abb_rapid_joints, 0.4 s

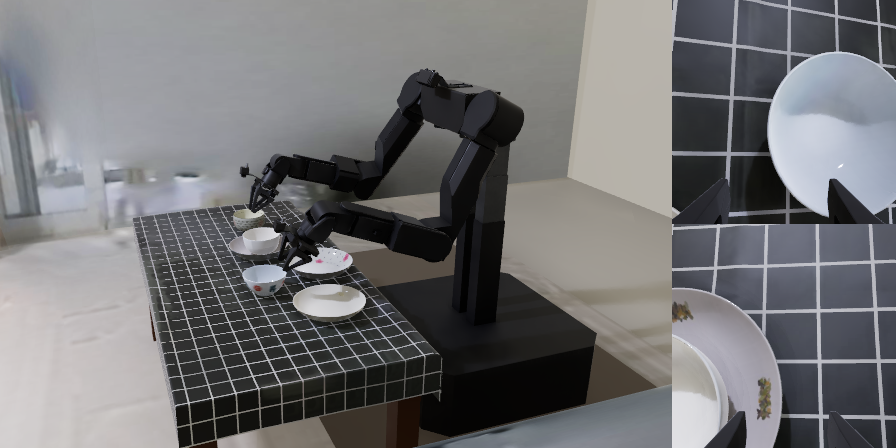R joints -25 23 6 -84 -29 -5 71, 545 -314 123, 59 8 -81, 0 -100 -9, 36. L joints 27 2 -6 81 15 12 -70, 568 126 113, 59 -22 -78, 1 -96 28, 44. Camera 996 1682 808, -33 -88 -34, -94 35 0
T_ROB_R: MoveAbsJ [-25.3,22.7,6.5,-83.8,-28.7,-4.9,70.9], vmax, fine, tool0;
T_ROB_R: g_MoveTo 36.4;
T_ROB_L: MoveAbsJ [27.4,1.6,-6.1,81.2,14.7,12.0,-70.3], vmax, fine, tool0;
T_ROB_L: g_MoveTo 43.9;

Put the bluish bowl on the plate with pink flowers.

T_ROB_R: MoveAbsJ [-23.8,27.0,3.8,-84.0,-31.5,-1.6,70.4], vmax, fine, tool0;
T_ROB_R: g_MoveTo 42.4;
T_ROB_L: MoveAbsJ [27.8,0.0,-9.3,81.0,16.4,13.6,-69.9], vmax, fine, tool0;
T_ROB_L: g_MoveTo 43.8;
